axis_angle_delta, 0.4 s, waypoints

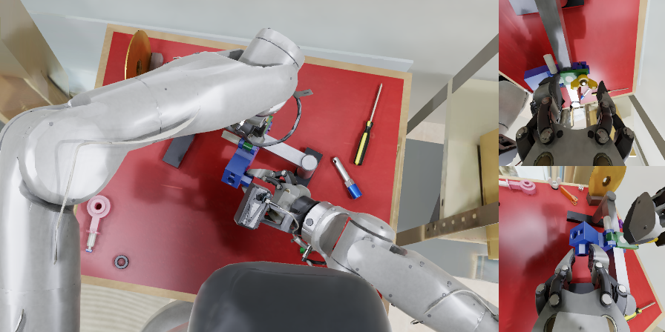R 346 46 99, 41 78 -47, 91 -30 29, 25. L 453 42 144, -1 0 -100, 90 -43 -1, 61. Camera 179 26 1255, 16 2 -99, 13 -99 0

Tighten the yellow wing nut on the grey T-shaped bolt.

right gripper: 0.0
left position: -0.1 0.0 -0.1; rotation: -0.21 0.22 -0.95 3.7; gripper: 0.4
